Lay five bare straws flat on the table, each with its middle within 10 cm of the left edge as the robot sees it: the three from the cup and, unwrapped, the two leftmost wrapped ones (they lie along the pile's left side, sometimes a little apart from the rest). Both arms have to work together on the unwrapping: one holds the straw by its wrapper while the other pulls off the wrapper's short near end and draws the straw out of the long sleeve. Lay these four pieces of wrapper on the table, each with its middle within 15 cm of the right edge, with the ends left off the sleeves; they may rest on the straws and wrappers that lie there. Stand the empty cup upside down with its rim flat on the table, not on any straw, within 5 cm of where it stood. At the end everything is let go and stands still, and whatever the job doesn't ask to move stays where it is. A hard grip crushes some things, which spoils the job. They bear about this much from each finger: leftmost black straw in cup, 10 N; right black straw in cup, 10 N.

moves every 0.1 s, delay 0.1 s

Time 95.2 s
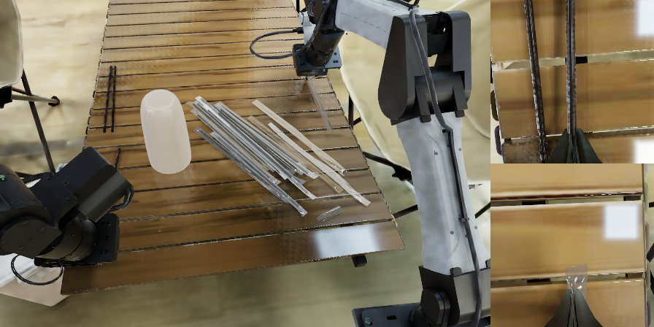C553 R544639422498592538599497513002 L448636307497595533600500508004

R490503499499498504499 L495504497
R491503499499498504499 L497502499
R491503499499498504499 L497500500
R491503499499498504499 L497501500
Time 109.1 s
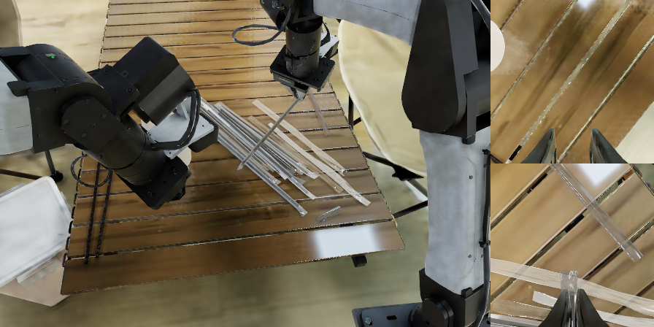C553 R535622385518596523583498444007 L480612321525594524572499430025

R521482497507515497494 L541511543
R511487495505508498494 L534508535
R507491495504505498494 L526506527
R504493495504503499494 L515505516
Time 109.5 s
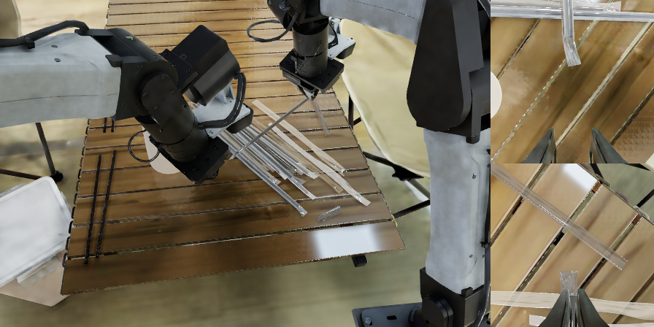C553 R539622386523594523573499432007 L491615332524594524572499430025

R502493496504502499494 L509503510
R502492496503501499494 L506504507
R503488496503501499494 L505504506
R504487496503501498494 L505505506
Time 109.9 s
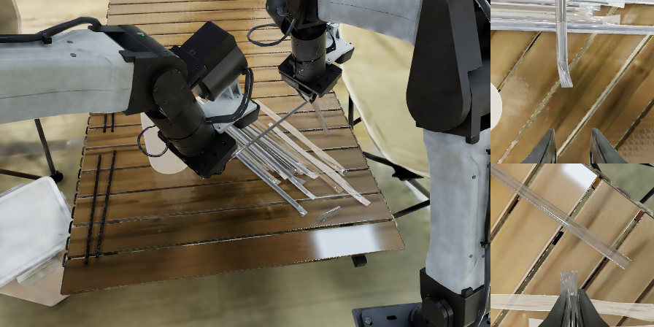C553 R539624385523594524572500431007 L493615333525594525572499430025

R505488496502501498494 L505505505
R505487496 L504505505
R505488496 L505505505
R505488496 L505505505
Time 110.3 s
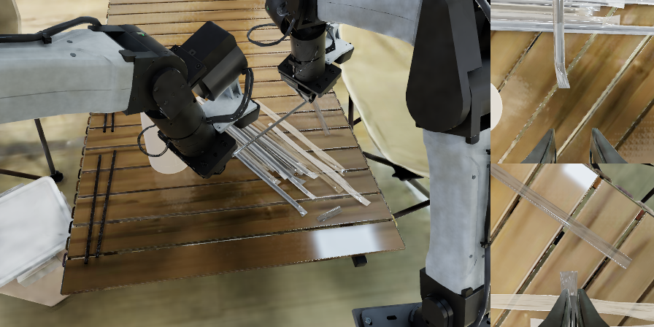C553 R539624386523594524572500430007 L493615333525594525572499430025

R505488496 L504505505
R505488496 L505505505
R505488496 L505505505
R505488496 L505505506
R504489495 L504505505
R503492496 L505505505
R503497496 L505505505
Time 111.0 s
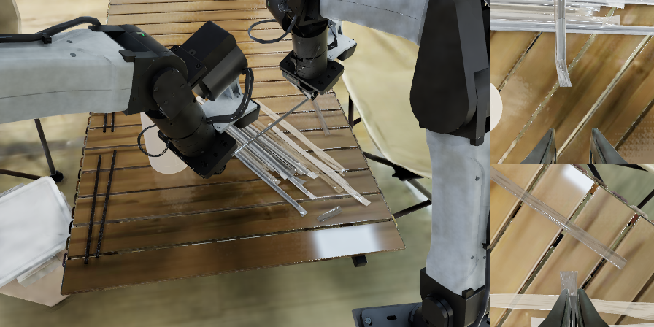C553 R540621385524593526571501430007 L493615333525594525572499430025

R502502497 L504505505
R501503497 L505505505
R501502497 L505505505
R501502497 L504505505
R501502498 L504505505
R501502498 L505505505
R501502498 L505505505
R501502498 L505505505
R501502498 L505505506
R501502498 L504505505
R501502498 L504504505
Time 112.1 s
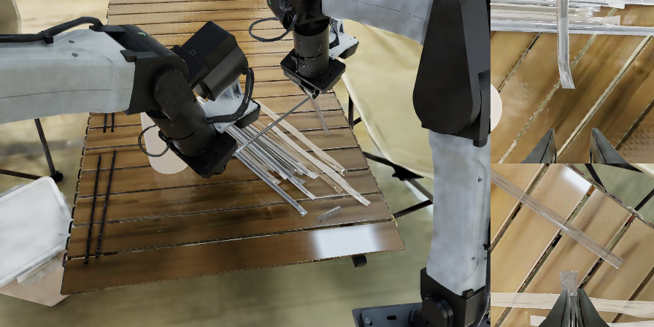C553 R540620385525593526571501430007 L493615334525594525572499430025

L503503504
L503503504
L503503504
L503503504
L503503504
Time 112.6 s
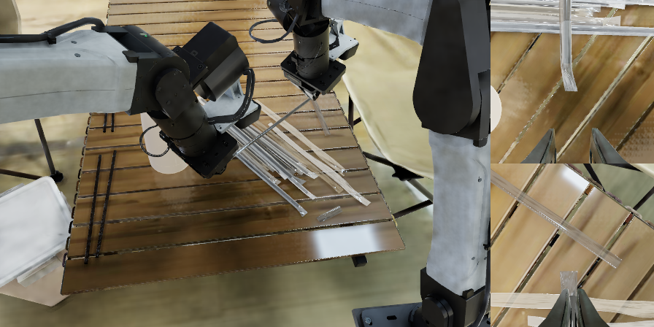C553 R540621385525593526571500430007 L494616334525594525572499430025

L503502503
L502501503
L501499502
hold
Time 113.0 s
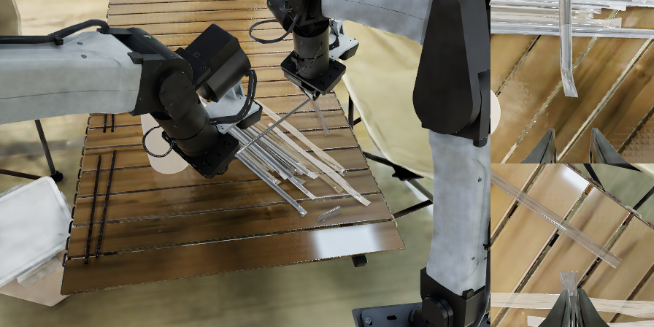C553 R540621385525593526571500430007 L494616335525594525572499430025

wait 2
L502502503
L504505506
L508510510501500500500
L511514514
L512514515
L511512515
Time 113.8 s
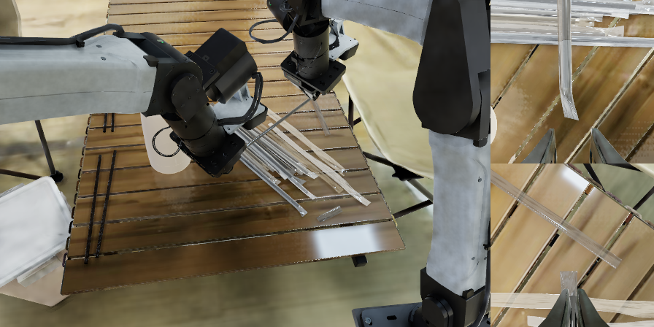C553 R540621385525593526571500430007 L497620337525594525571499430025

L508507511
L505504508
L502501505
L500500504
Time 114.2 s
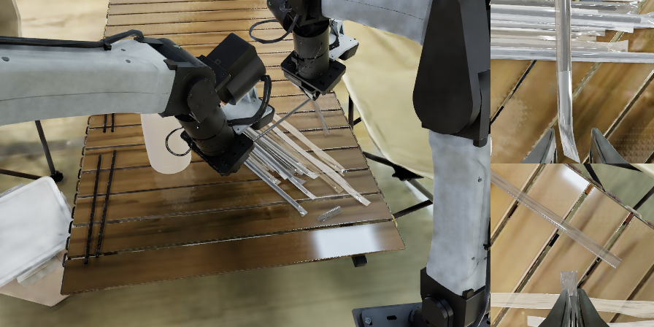C553 R540621385525593526571500430007 L500622340525593525571500430025

L499501502
L499501502
L499501502
L499501501
L498502501
L498502501
L498502501
L498502501
L498502501
L498502501
L498502501
L499502500
L499501500
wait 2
L499500500501500500482
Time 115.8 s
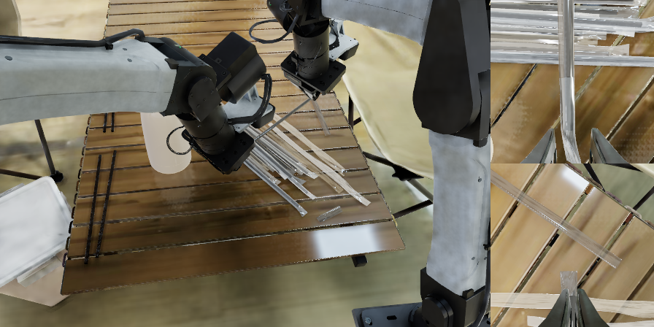C553 R540621384525593526571500430007 L500622341526593525571500430025

L499500500501500500482
L499501500501500500491
hold
hold
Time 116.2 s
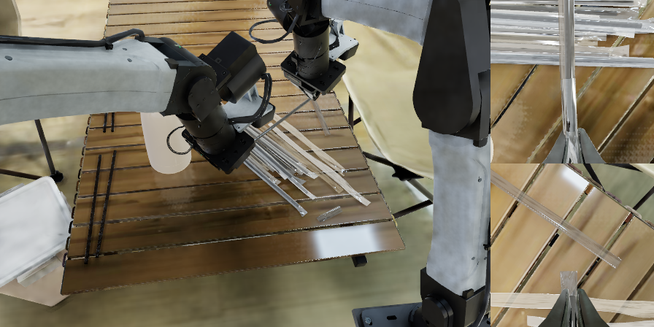C553 R540621384525593525571500430007 L500622341526593526571500430007

hold
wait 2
L497500497
L496500495
L489498489
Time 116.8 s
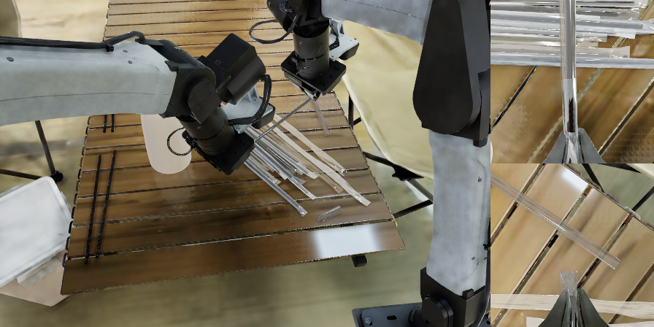C553 R541621384526593526571500430007 L500623341526593526571500430007

R498499500 L483496483
L474495474
R500499502 L467496467497500503500
R504498504 L468498468496500504500
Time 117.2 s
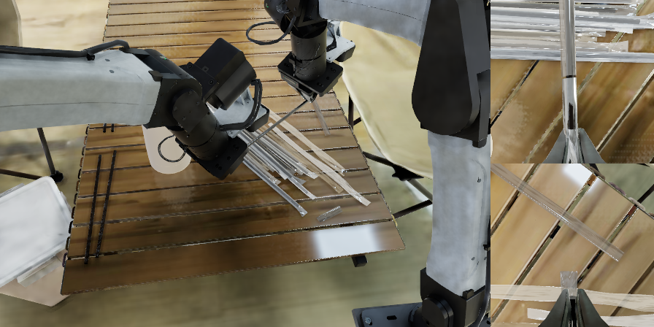C553 R538622383523594524572500431007 L498622339529591529571500430007

R508497506503501498494 L472499472496500504500
R507497505503501498494 L483499484497500503500
R507497505502501498494 L489499490497500502500
R506498505502501498494 L494497494
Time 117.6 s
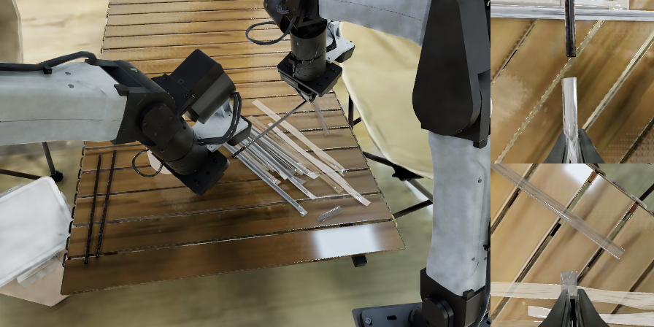C553 R538621383523594524572501431007 L491622332527592527571500430007

R506499505502501498494 L494496495
R506499505 L495496495
R506499505502501498494 L495496495
R506499505502501498494 L495496495
R506499505502501498494 L495496495
R505499505 L495496495
R503499503 L496496496
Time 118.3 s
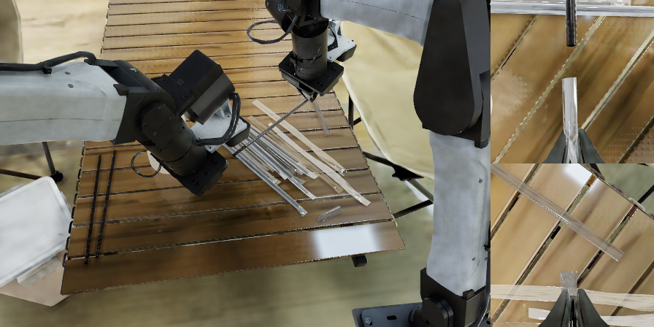C553 R539621384523594525572501430007 L490623331526593526571500430007

R502500502 L497496497
L499497498
hold
hold
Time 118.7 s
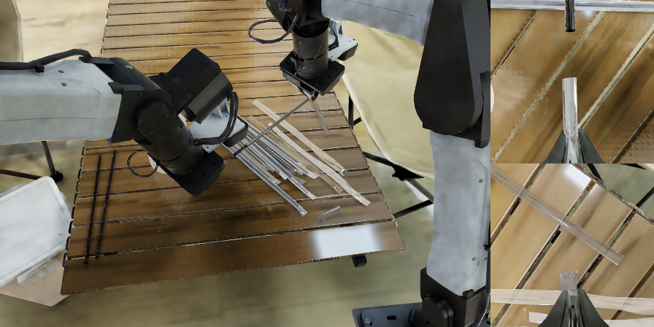C553 R539621384524594526571501430007 L489622331526593526571500430007

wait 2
L508502495500502499500
L516505490500505499500
L537511484502510497500
L557517479503514495500
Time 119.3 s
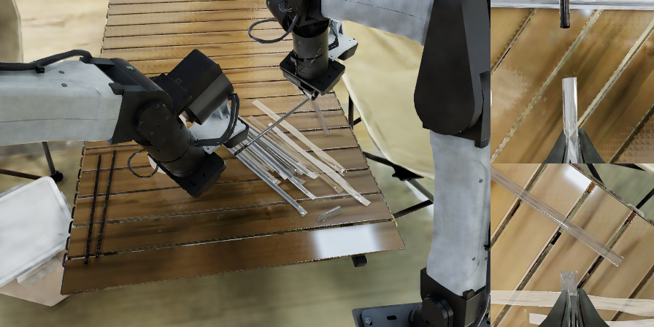C553 R540621384524593526571501430007 L491622329526593525570500428007

L575521480505516492500
L583521485507516489500
L591510490510515484500
L596500493512514479500
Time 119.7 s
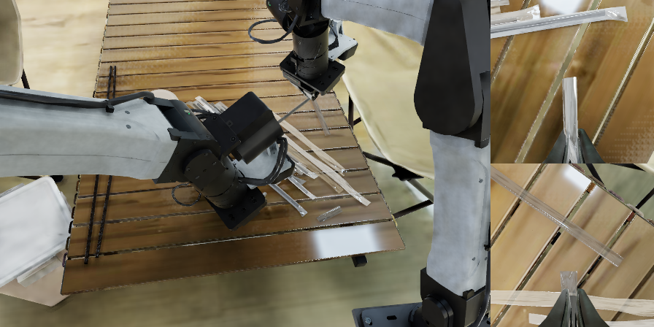C553 R540621384524593526572501430007 L509629321534591523556500417007

L592500493511512479500
L585506492510510480500
L563515495507507485500
L545521498505504489500
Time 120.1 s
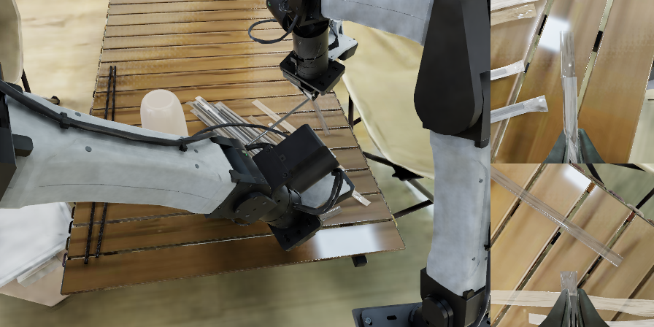C553 R540621384524593526572501430007 L533632317551583525544500410007

L529517502504502492500
L521512503503501493500
L516506504502500494500
L512505503502500496500
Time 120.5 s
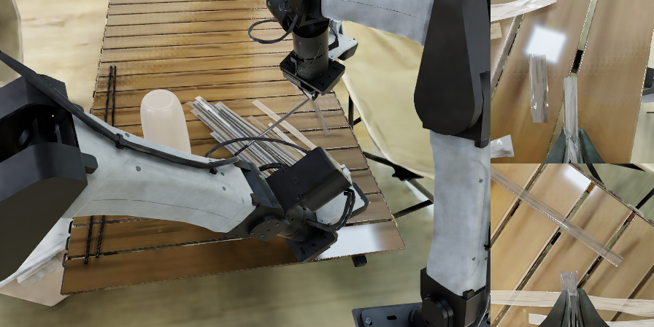C553 R540621384524593526572501430007 L540636316556579525542500409007

L509508501
L508509500
L507510500
L507510501
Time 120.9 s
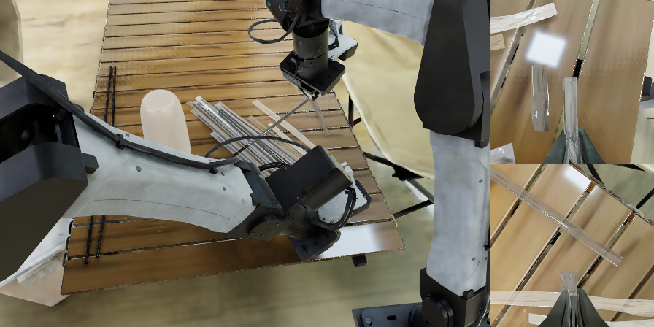C553 R540621384524593526572501430007 L540636316557578526542500409007

L507510501
L507510501
L507510500
L507509500
L506507501
L506503501
L506502501
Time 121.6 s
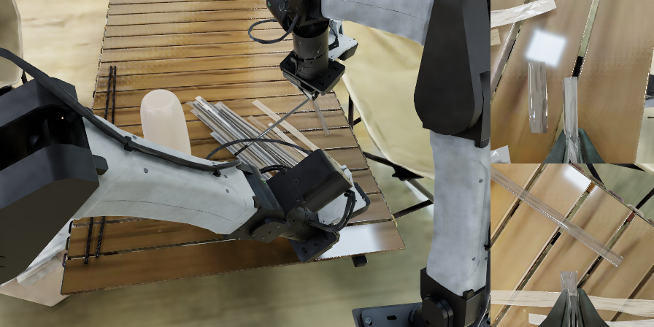C553 R540621384524593526572501430007 L541638316557578526542500409007

L506503501
L506503501
L506503501
L506503501
L506503500
L505502500
L505501500
L505500500
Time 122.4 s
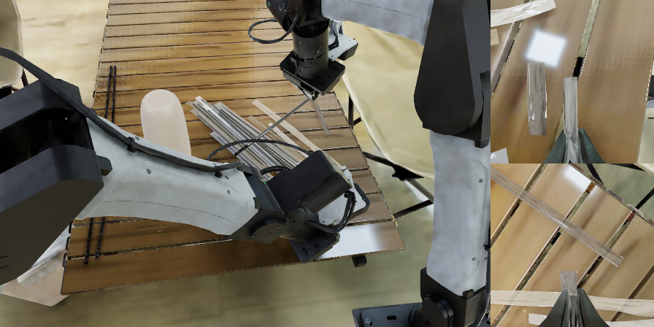C553 R540621384524593526572501430007 L541638316557578526542500409007

L505500500
L505501500
L505501500
L505501500
L505501500
L505501500
L504500500
L503500499
hold
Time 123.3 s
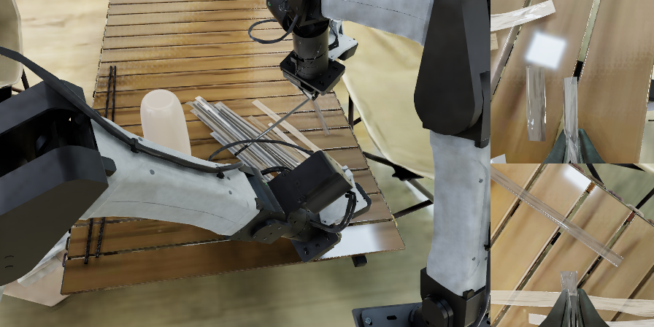C553 R540621384524593526572501430007 L542638317558577526541500409007

hold
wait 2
L501500500500500499519
L500500500500500500519
L500500500500500500512
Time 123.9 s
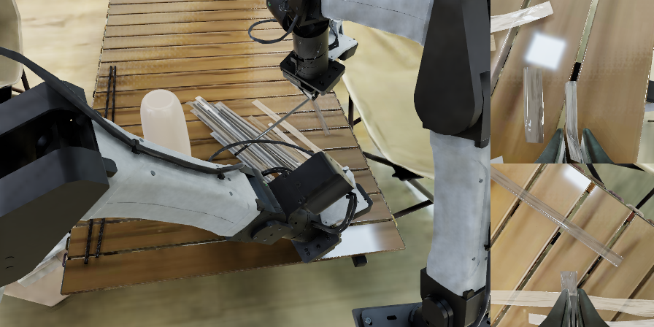C553 R540621384524593526572501430007 L542638317558577526541500409019

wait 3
L495495498
L491490496
L477480497498498502500
L463469498497497503500
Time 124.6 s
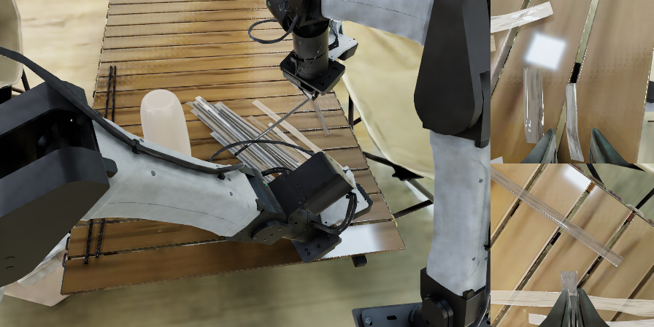C553 R540621384524593526572501430007 L542638316558577526541500409025

L446461509494492507500
L436459522492488510500
L424470531488483515500
L417481530485481519500
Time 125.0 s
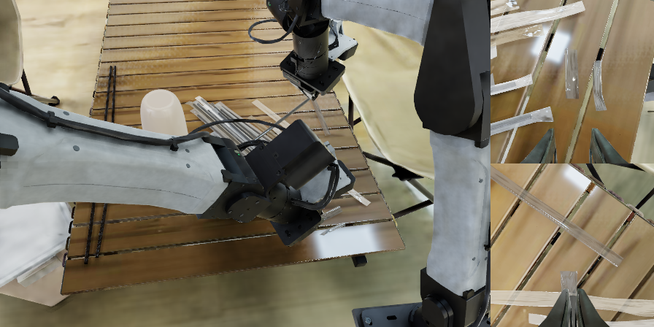C553 R540621384524593526572501430007 L529627321552580528548499412025

L417483525484481519500
L418481521484482518500
L435481523488486514500
L451482525491489511500
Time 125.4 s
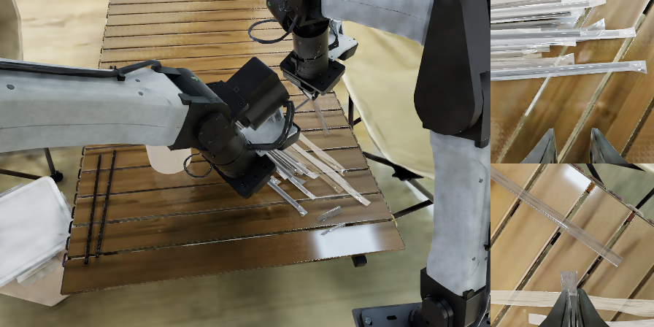C553 R540621384524593526572501430007 L508622334533591527566499424025

L475490519494495507500
L491503514495499506500
L498515508495501506500
L501516506495501506500
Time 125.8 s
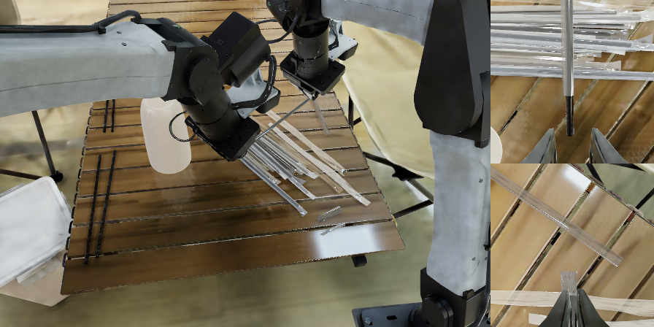C553 R540621384524593526572501430007 L502617343527592527572499430025

L501509504497501504500
L500503503498501503500
L497501499498501502500
L495501498498501503500
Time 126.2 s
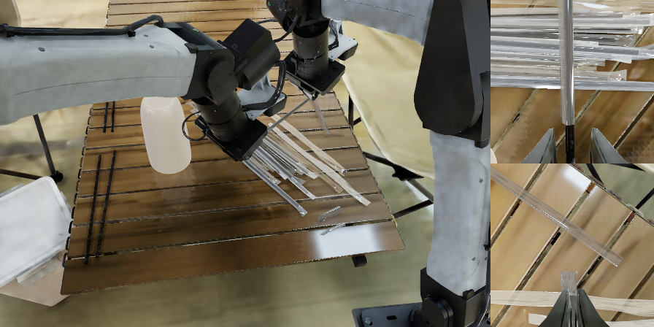C553 R540621384524593526572501430007 L505621346526593525571499430025

L493502496498501503500
L493502496498501503500
L493502496498501503500
L493502496497501503500
L493502496497501503500
L493502496498501502500
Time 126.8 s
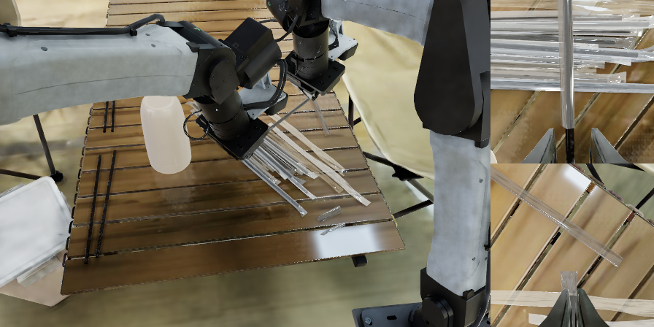C553 R540621384524593526572501430007 L505621346526593525571500430025

L493502496498501503500
L492502496498500503500
L492502496498500503500
L492502496498500502500
L493502495497500502500
L493502495497501502481
L493502495498501502481
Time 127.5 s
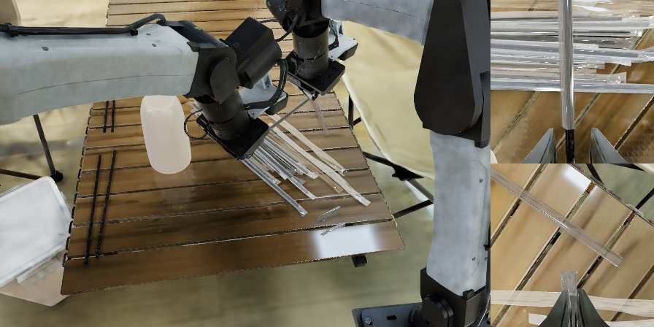C553 R540621384524593526572501430007 L505621346526593525571500430021

L493502495498500503490
L493502495498500503500
L492502496498500502500
L492502496497500502500
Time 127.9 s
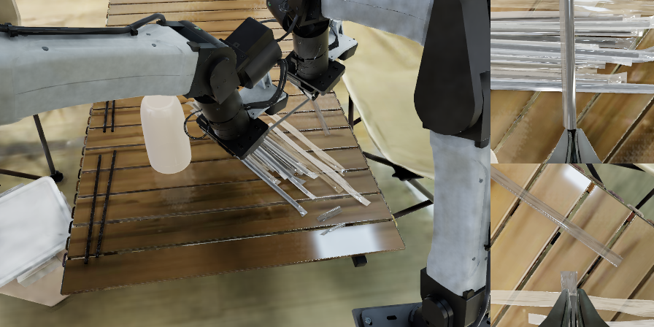C553 R540621384524593526572501430007 L505621346525593526571500430004

L492502496497500502500
L493502495498501502500
L490502492498501502500
L488502490498501502500
L478501480497501502500
L467500469497501503500
L453498455496501503500
L447496449497501503500
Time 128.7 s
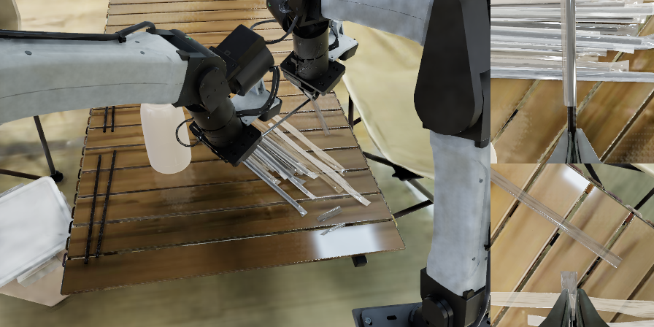C553 R540621384525593526571500430007 L501622342525593525571500430004

L446493448
L448492450
L449492452
L449494452
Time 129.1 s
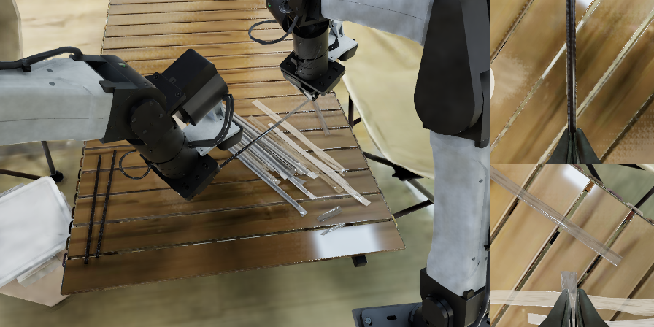C553 R540621384524594526571501430007 L485621326523594524571500430004

R500499501 L449494453501500499500
R500498502 L448495452
R501499504501498499494 L453492461505494498500
R500500507500497499494 L459488472510490495500
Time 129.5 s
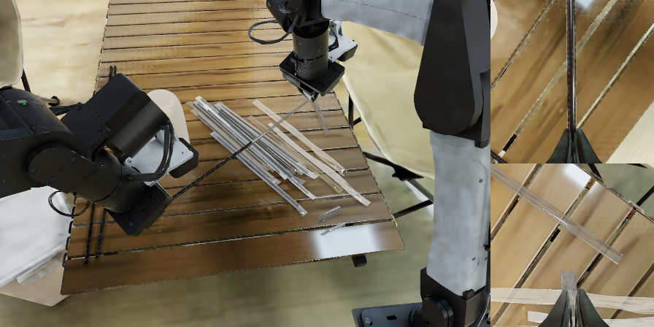C553 R539621384524594525572501430007 L471618313527592527571500430004

R498503519498489499494 L466484486516483491500
R496507531496481500494 L470481496519477488500
R494515542494472500494 L472483504517471485500
R493522545492465501494 L473485510516467482500
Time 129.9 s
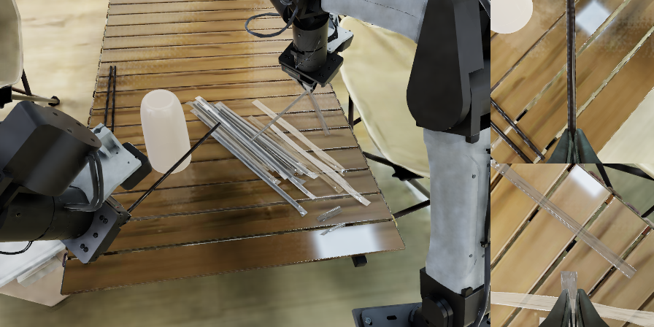C553 R539620391521594528578501438007 L462611307532583546580502440004

R491523546493460501494 L472496512508463482500
R489522545495457501494 L471505512502461482500
R487520544498456501494 L473519511493461487500
R486519543500455501494 L475532508485462492500
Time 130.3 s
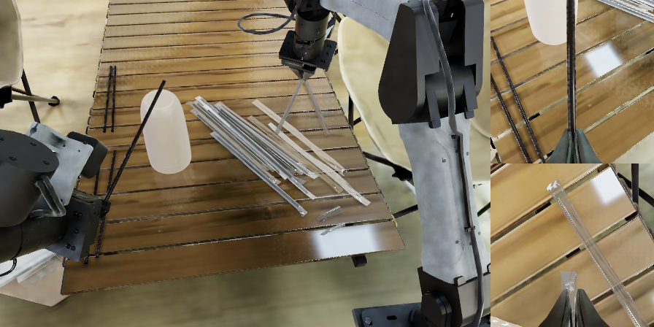C553 R538626407511595530594500467007 L456608310529572563594491468004

R487521537501459501494 L478543503478468501500
R488524531502463500494 L482550497473474507500
R491528518501473500494 L487548492474484510500
R491530512501481501494 L493541489476491510500
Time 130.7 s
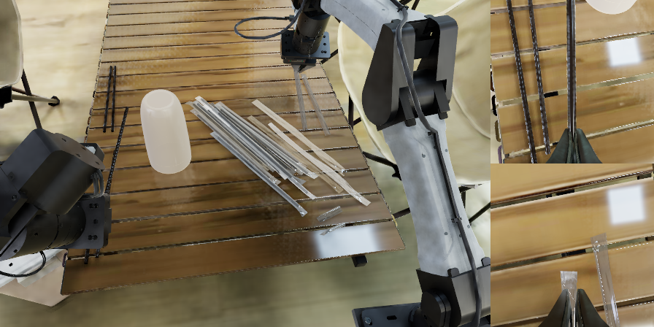C553 R536632418500594534600499502007 L452622311508586550600492499004

R491525507502489502494 L496533490484496507500
R492523505501493502494 L497528492490498504500
R493517504501496502494 L497521495496499501500
R493506507502497503494 L496518495
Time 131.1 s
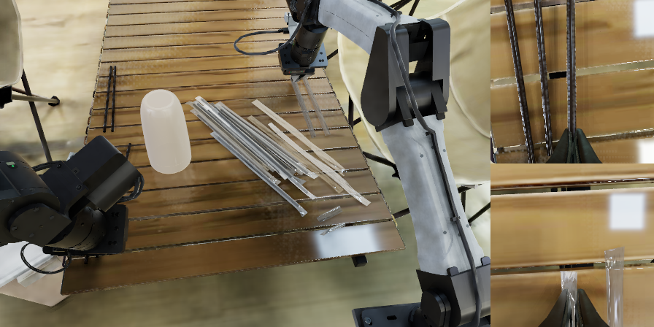C553 R535638418497594533599498513007 L452633310498594534600501504004

R494506505502498503494 L493513494
R494507503501498502494 L493508494
R495507502 L493506494
R495505502 L492506493497499502500
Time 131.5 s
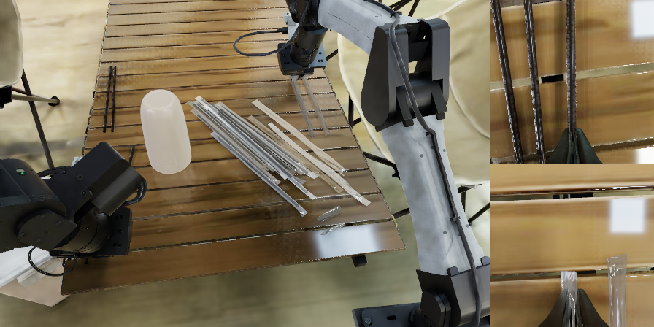C553 R535639419497594534599498514007 L452636310499594535600499504004

R495505502 L491506492497499502500
R495505502 L490506491497499502500
R495505502 L491505492497499502500
R495505502 L490505492497499502500
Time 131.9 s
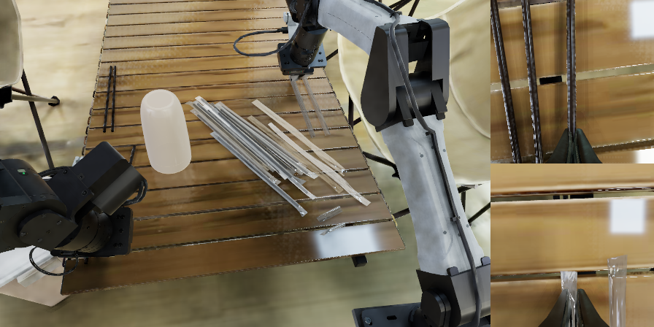C553 R535639419497594534599498514007 L453636310500594535600499503004

R495505502 L490505492497499502500
R495505502 L490505492497499502500
R495505502 L490505492497498502500
R495505502 L490505492497499502500
R496505501 L491505492498499502500
R498505500 L492504492498499502500
R498505500 L492504493498499502500
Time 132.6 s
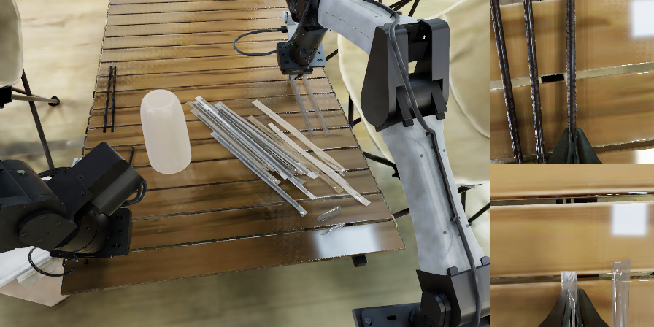C553 R534639420495593535599500515007 L452636310499594534600499504004

R498505499 L493502494
R499505499 L493502494
R499505499 L493502494
R499505499 L493502494
R499506499 L493502494
R499506499 L493502494
R499505499 L494502495
